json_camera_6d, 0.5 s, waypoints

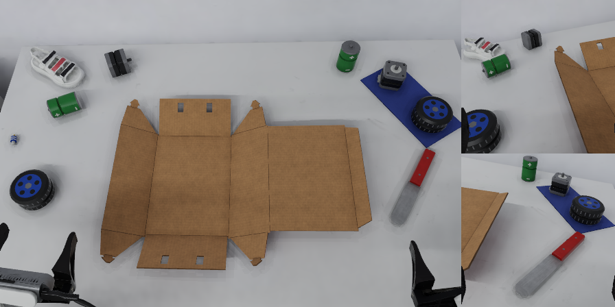R 303 130 569, -3 -70 72, 98 -15 -10, 88. L -269 121 573, 10 -74 66, 99 14 1, 88. Camera 706, -2 -49 -87
{"right": {"position": [0.303, 0.130, 0.569], "rotation": [-0.174, -0.703, -0.689, 0.984, -0.148, -0.098], "gripper": 0.088}, "left": {"position": [-0.269, 0.121, 0.573], "rotation": [0.106, -0.656, -0.748, 0.990, 0.144, 0.015], "gripper": 0.088}}

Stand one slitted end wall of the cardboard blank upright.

{"right": {"position": [0.303, 0.130, 0.569], "rotation": [-0.174, -0.703, -0.689, 0.984, -0.148, -0.098], "gripper": 0.088}, "left": {"position": [-0.218, 0.132, 0.573], "rotation": [0.395, -0.655, -0.645, 0.848, 0.530, -0.020], "gripper": 0.071}}
